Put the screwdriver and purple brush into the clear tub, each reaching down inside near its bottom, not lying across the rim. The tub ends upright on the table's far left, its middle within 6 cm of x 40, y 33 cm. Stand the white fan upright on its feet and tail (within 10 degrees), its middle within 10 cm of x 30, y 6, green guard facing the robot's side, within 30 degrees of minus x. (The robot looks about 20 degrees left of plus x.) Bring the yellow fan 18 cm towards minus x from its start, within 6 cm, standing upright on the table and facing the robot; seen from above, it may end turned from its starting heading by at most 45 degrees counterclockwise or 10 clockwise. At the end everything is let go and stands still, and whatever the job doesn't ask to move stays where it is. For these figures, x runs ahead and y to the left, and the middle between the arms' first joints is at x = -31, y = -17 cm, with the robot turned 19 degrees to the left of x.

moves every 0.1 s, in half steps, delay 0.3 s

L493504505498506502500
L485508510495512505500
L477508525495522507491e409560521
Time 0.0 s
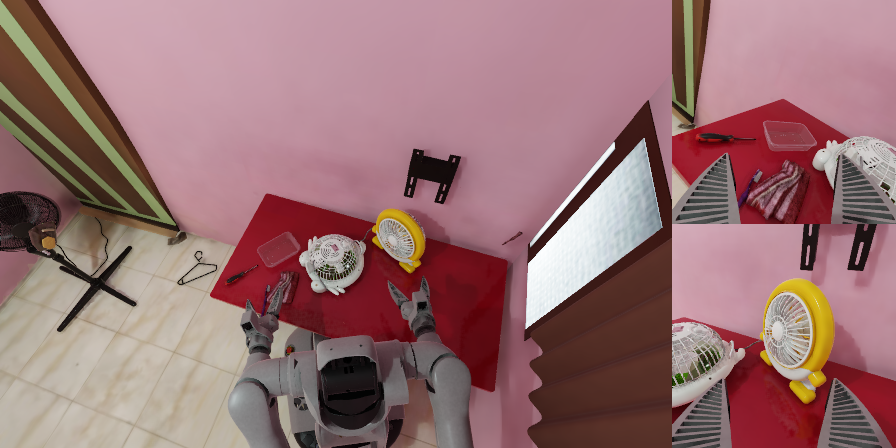C557 R555811390490540591599497512119e553764228 L424808375488538592591468525119e459764217

L470510535493530509491e373570535
L463518542488538515488
L456518547488544517492
L450520550488546519487
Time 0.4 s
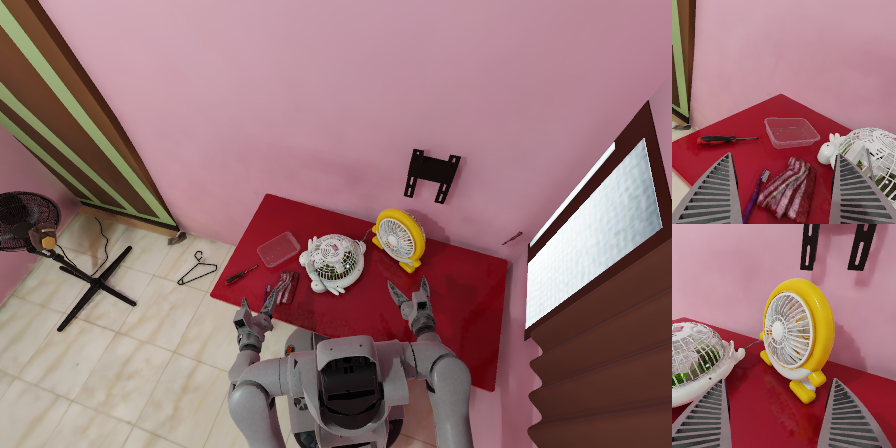C557 R555811390490540591599497512119e553764228 L418812378498543590596474514109e444772221

L446520550488546519492
L444522548486546518488
L438524545485544520492
L432522546487544523487
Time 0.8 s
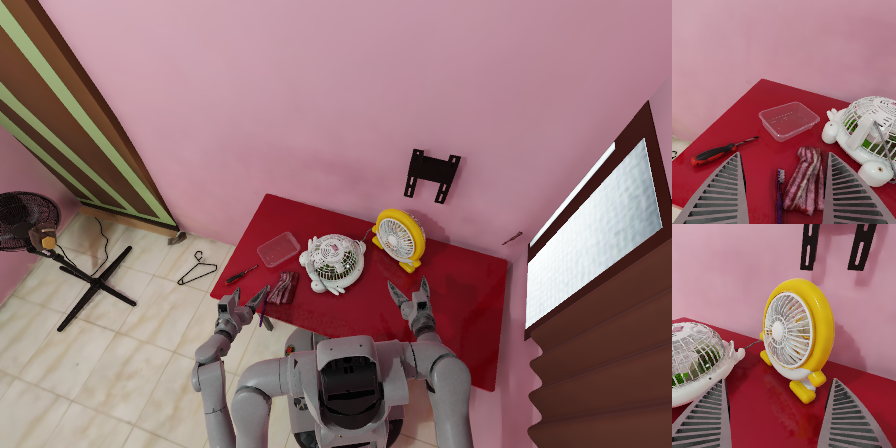C557 R555811390490540591599497512119e553764228 L409816385517551585598484490094e416779233

L434522545487544523491
L430520544487542523487
L430518546487542521492
L435510543490538519490
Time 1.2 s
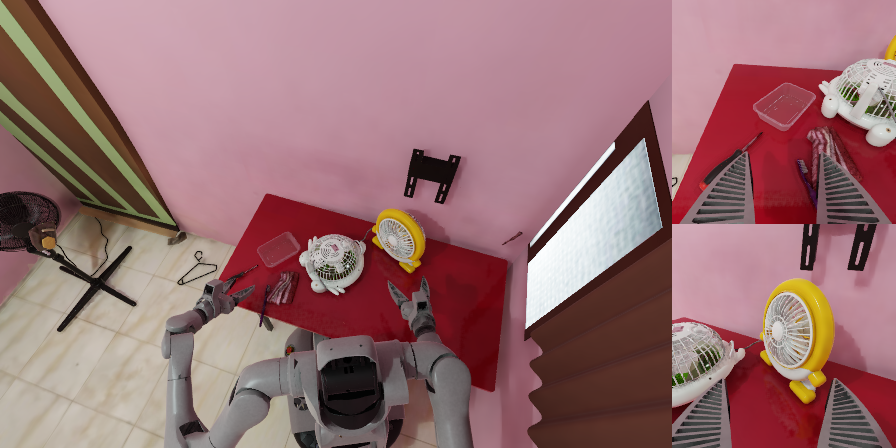C557 R555811390490540591599497512119e553764228 L399822393535562570591493460076e388767252

L435500543492532519495
L443496538494526515493e478428602
L447488538498522514500e487442589
L458482535501518512495
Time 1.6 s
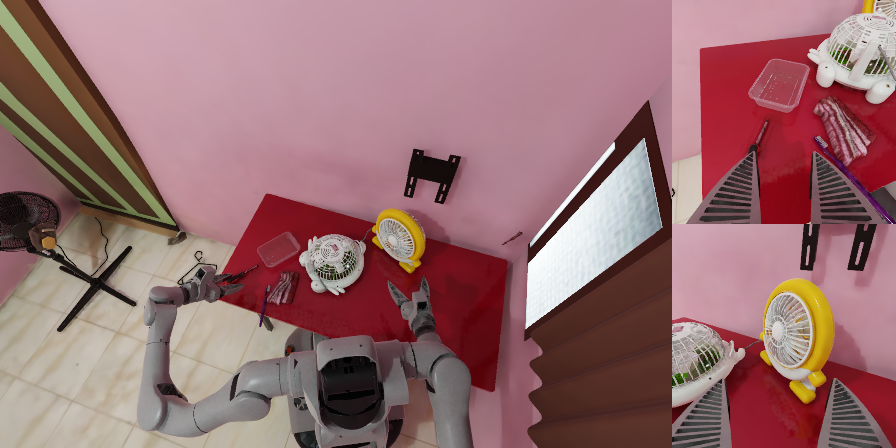C557 R555811390490540591599497512119e553764228 L389830399546573551577497436060e374751275

L463478538501516510500
L466484534501514508500
L469480539503514506500
L478496536499514506493
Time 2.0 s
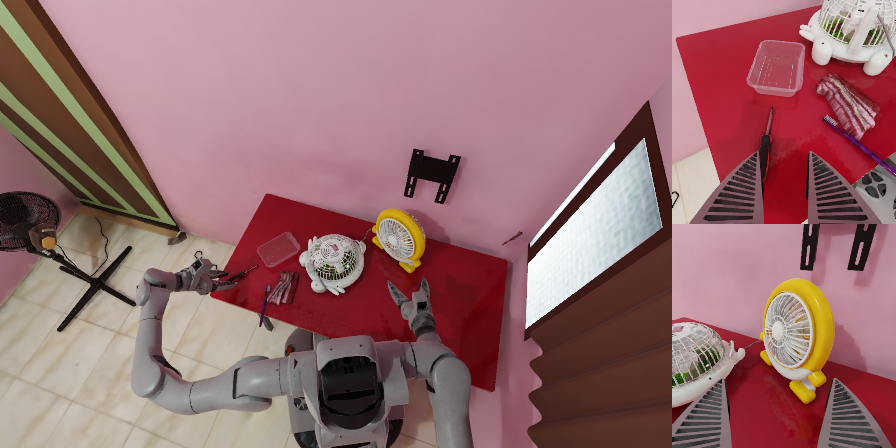C557 R555811390490540591599497512119e553764228 L382833402547579539566498425052e371743292

L482504536499514506493
L481500542505512505495
L487504543508508503500
L503518529
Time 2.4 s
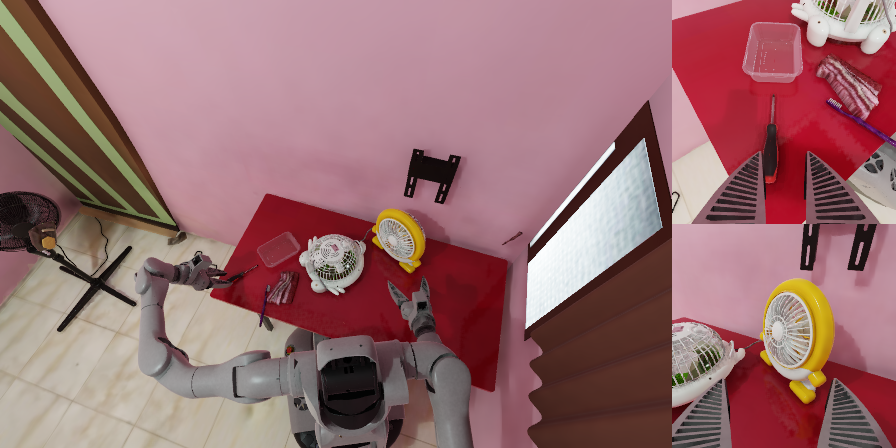C557 R555811390490540591599497512119e553764228 L377839404547584528556497417044e372743306

L506524517
L503518506
L500506504e501494510
Le499490506
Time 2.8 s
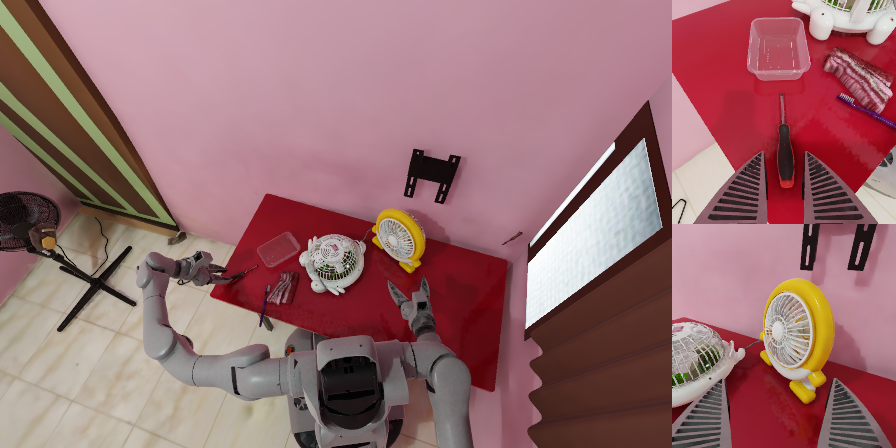C557 R555811390490540591599497512119e553764228 L376842410547583529553500415043e374742314

L493490507
L496494503
hold
hold
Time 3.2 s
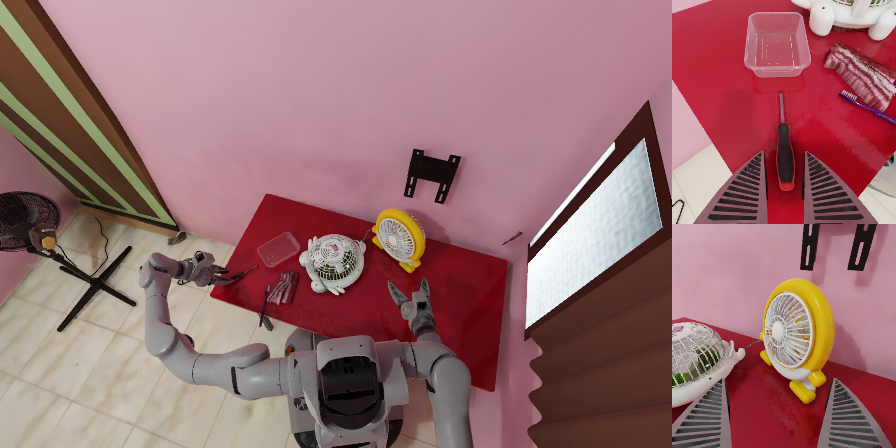C557 R555811390490540591599497512119e553764228 L376843410547584529553500415043e374743315

hold
L506512501500498502500
L512524503498496502500
L516530498498494500500
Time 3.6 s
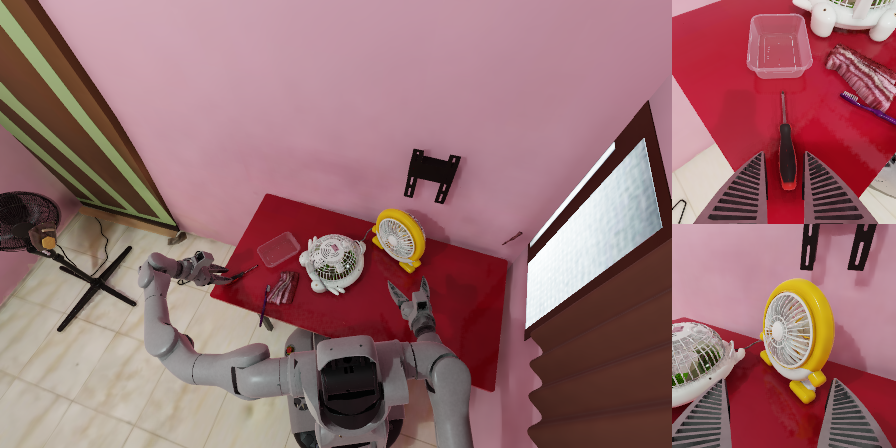C557 R555811390490540591599497512119e553764228 L376843410547583529553500415043e374743315

L516528498498494500500
L511524495
L508518497498496500500
L506514499
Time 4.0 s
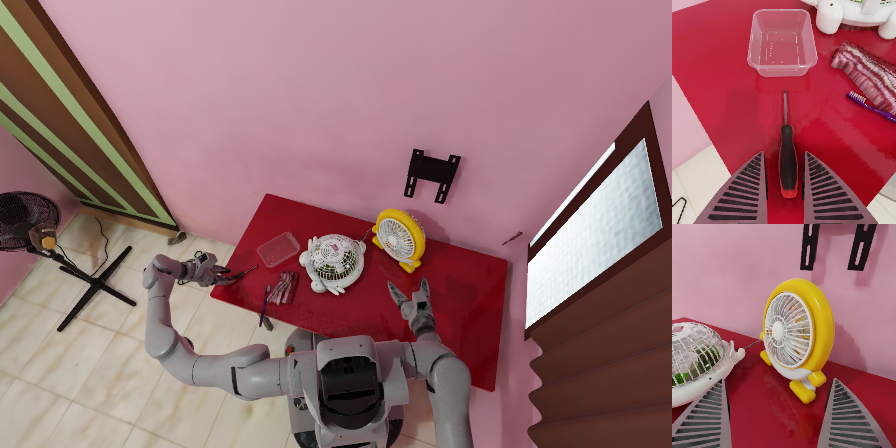C557 R555811390490540591599497512119e553764228 L378847411545584531556501417043e374743314

L502512496
L500506500500498500460
L500504500500498500460e498492502
L502502498500500500479e500490502
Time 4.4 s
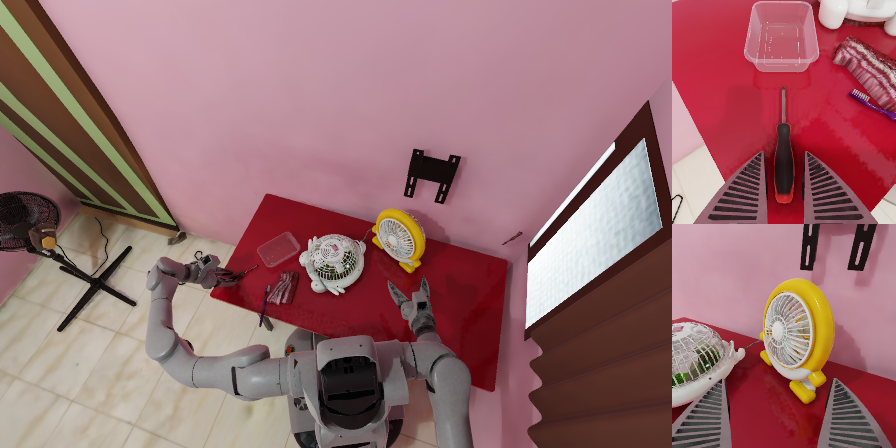C557 R555811390490540591599497512119e553764228 L379849411545584531557500418043e374744313

L498500498500502500481
L500500498500500500481
L500500498500500500481
L504484500
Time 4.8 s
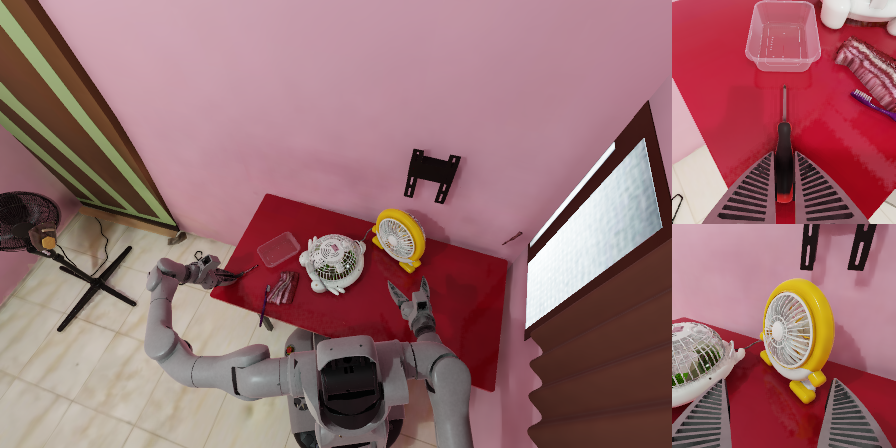C557 R555811390490540591599497512119e553764228 L379850411544584532558500418020e374743313

L507466507
L522436521
L535416530502500496490
L562424554507500491490
